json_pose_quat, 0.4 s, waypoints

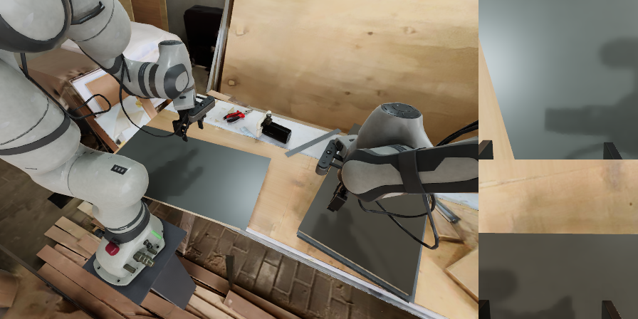R 337 -119 132, 2 5 -100, 99 -14 1, 88. L 391 448 132, -3 -6 -100, -99 16 2, 88. Camera -123 -5 744, 59 28 -76, 43 -90 0
{"right": {"position": [0.337, -0.119, 0.132], "rotation": [0.014, -0.755, -0.655, -0.023], "gripper": 0.088}, "left": {"position": [0.391, 0.448, 0.132], "rotation": [0.030, 0.650, -0.759, 0.012], "gripper": 0.088}}

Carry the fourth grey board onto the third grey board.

{"right": {"position": [0.243, 0.001, 0.117], "rotation": [0.015, -0.828, -0.560, -0.031]}, "left": {"position": [0.402, 0.604, 0.118], "rotation": [0.037, 0.554, -0.832, 0.014]}}
